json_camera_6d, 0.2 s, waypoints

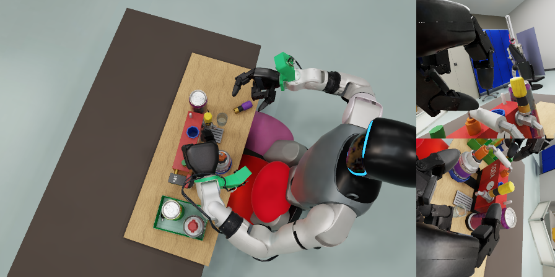R 114 -114 956, -55 83 -12, -83 -53 14, 75, tips -4 40 135, -6 127 128, -42 41 60. L -19 18 932, -29 -32 90, -20 94 27, 19, tips 5 -71 129, 2 -99 124, -42 -41 59. Camera 1110, 0 -26 -97
{"right": {"position": [0.114, -0.114, 0.956], "rotation": [-0.053, -0.183, -0.982, -0.835, -0.531, 0.145], "gripper": 0.075, "thumb": [-0.004, 0.040, 0.135], "index": [-0.006, 0.127, 0.128], "middle": [-0.042, 0.041, 0.060]}, "left": {"position": [-0.019, 0.018, 0.932], "rotation": [0.936, 0.105, 0.337, -0.202, 0.942, 0.267], "gripper": 0.019, "thumb": [0.005, -0.071, 0.129], "index": [0.002, -0.099, 0.124], "middle": [-0.042, -0.041, 0.059]}}

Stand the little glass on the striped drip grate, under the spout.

{"right": {"position": [0.114, -0.114, 0.956], "rotation": [-0.053, -0.184, -0.982, -0.836, -0.530, 0.144], "gripper": 0.081, "thumb": [-0.003, 0.041, 0.136], "index": [-0.006, 0.127, 0.128], "middle": [-0.042, 0.041, 0.060]}, "left": {"position": [-0.017, 0.014, 0.929], "rotation": [0.936, 0.108, 0.334, -0.209, 0.936, 0.283], "gripper": 0.026, "thumb": [0.005, -0.072, 0.129], "index": [0.002, -0.099, 0.124], "middle": [-0.042, -0.041, 0.059]}}
